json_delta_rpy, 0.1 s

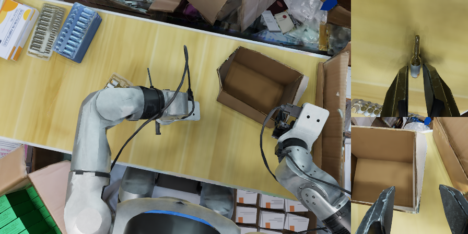R 270 -221 159, 70 -13 -70, -19 -98 0, 46. L 227 81 13, -5 18 -98, -97 -23 0, 13. Camera 154 24 866, 9 1 -100, 18 -98 0

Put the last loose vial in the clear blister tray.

{"left": {"position": {"x": 1.2, "y": 0.2, "z": 1.6}, "rotation": {"roll": 0.1, "pitch": -0.2, "yaw": 0.1}, "grip": 0.14}}
